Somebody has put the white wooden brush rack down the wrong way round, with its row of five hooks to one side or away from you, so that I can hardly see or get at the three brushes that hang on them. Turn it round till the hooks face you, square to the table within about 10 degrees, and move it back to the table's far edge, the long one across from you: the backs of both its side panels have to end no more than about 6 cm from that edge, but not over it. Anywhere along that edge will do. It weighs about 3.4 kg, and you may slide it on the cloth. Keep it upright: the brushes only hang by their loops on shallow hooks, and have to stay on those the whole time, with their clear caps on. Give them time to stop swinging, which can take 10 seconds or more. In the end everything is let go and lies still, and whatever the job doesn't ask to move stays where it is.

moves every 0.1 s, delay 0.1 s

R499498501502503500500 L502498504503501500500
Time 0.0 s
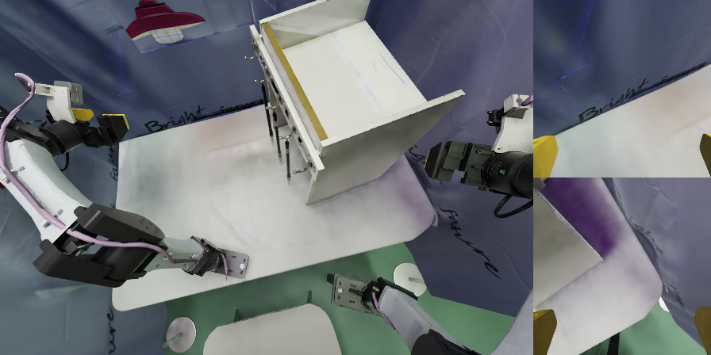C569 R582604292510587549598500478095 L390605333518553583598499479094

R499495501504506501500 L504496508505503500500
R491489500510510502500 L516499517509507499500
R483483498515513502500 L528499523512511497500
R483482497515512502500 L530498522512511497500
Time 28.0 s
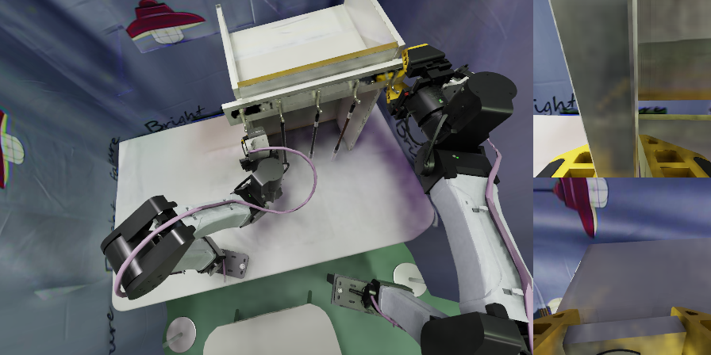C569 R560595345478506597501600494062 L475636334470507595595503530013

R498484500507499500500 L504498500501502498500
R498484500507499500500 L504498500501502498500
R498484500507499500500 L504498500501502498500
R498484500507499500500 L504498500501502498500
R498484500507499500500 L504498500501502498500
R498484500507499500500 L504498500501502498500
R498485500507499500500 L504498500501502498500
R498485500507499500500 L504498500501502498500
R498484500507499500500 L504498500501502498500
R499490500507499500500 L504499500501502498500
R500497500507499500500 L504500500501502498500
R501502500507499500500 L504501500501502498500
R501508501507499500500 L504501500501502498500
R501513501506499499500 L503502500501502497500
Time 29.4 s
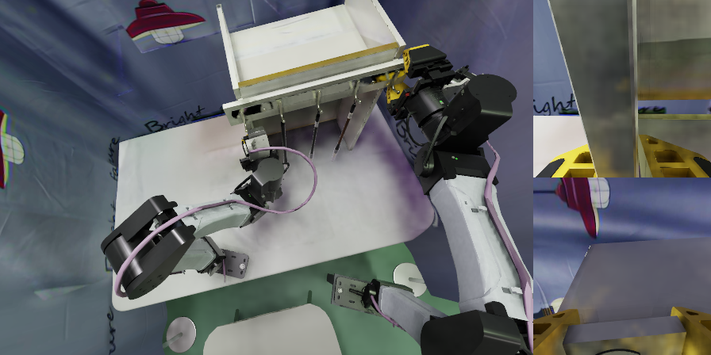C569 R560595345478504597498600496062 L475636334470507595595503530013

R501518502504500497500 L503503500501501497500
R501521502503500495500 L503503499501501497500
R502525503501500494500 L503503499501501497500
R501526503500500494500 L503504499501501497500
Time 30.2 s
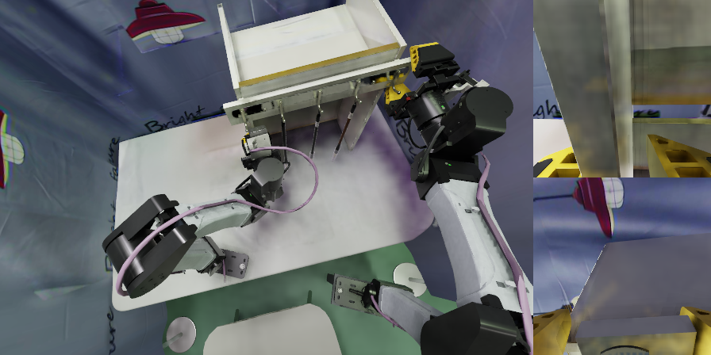C569 R561592344478492597489599505084 L478633335474504596597499526034

R500543506492500487500 L487521495495496503500
R500543506492500486500 L487522495494496504500
R500542506492500486500 L487522495494496504500
R500539507491500486500 L488518496495496504500
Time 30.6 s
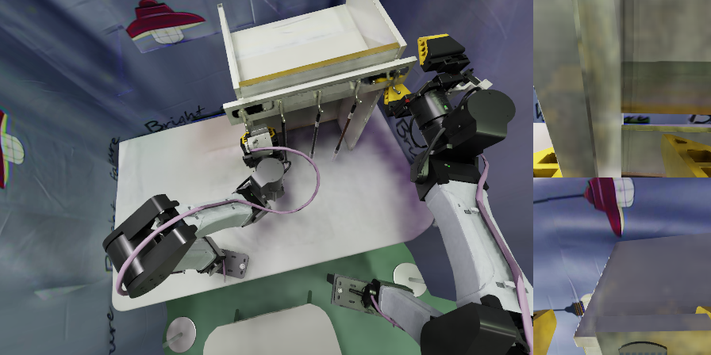C569 R561590343478489597488599509095 L479633334476504597597496524043

R500535507490500487500 L491512498496496503500
R501534507490501488500 L494506499498497502500
R501532507489501488500 L496503499
R501529507489501488500 L496500499
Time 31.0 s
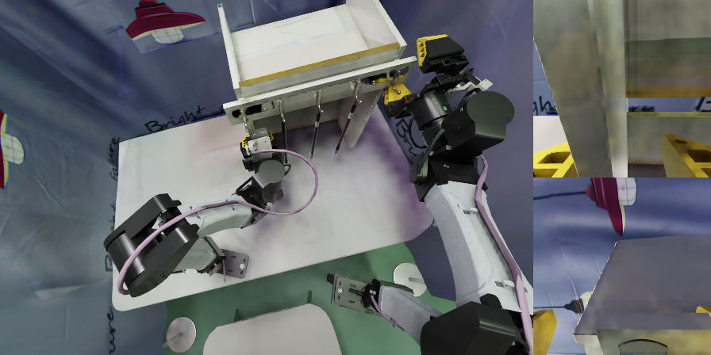C569 R561590343477488597490599510095 L478637334475507597597499525043

R501529508489501489500 L497499499
R501529507489501489500 L498499500
R501529507490501489500
R501529507490501489500
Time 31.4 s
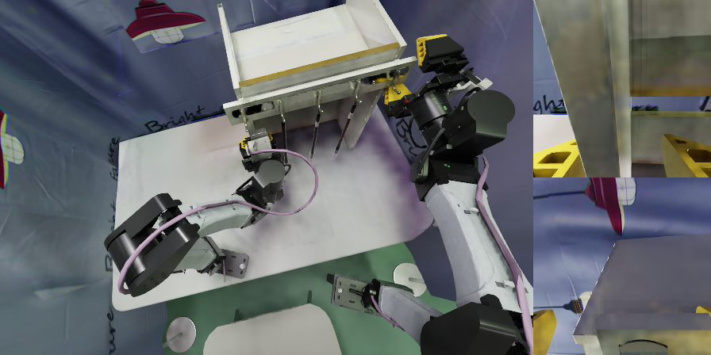C569 R560590343477489597490599509095 L477637334473507596596500527043

R501529507490501489500
R501529507490501489500
R502529507490501490500
R502528506490501491500
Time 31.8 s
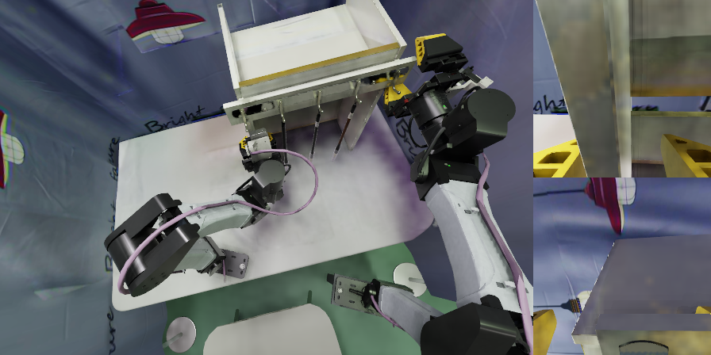C569 R560590344477489597492599509095 L477637334473507596596500527043

R503528505491501493500
R503526503492502494500
R504520502493502496500
R504514500495502497500
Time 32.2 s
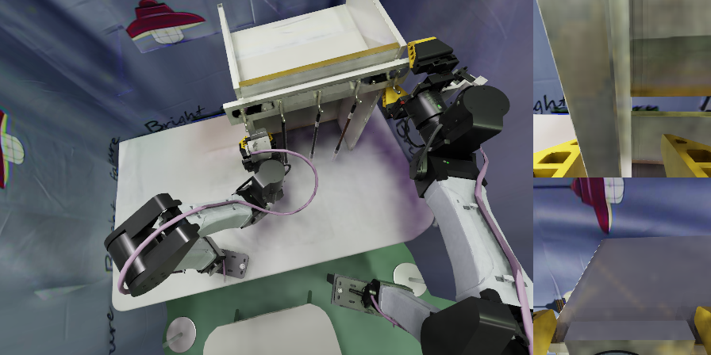C569 R559594345475496597498600504095 L477637334473507596596500527043

R505508500497502498500
R505504500
R504501500
R503500500
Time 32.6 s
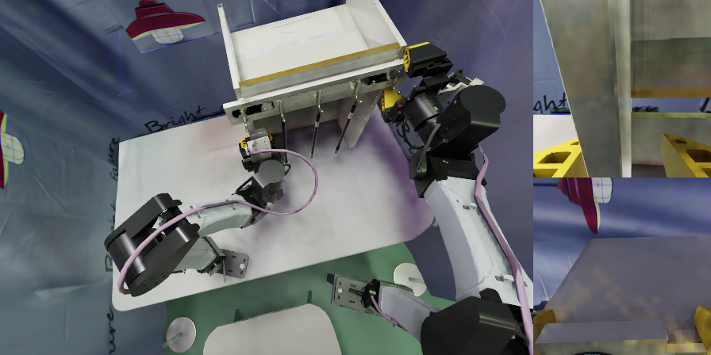C569 R559597345475500597500600500095 L477637334473507596596500527043

R502500500
R502500500
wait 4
R502500497 L499501497500499501500
R503499495500501501500 L497501494499498501500
R505498486500503501500 L498501484499497501500
R506495476500504501500 L499500475499496501500
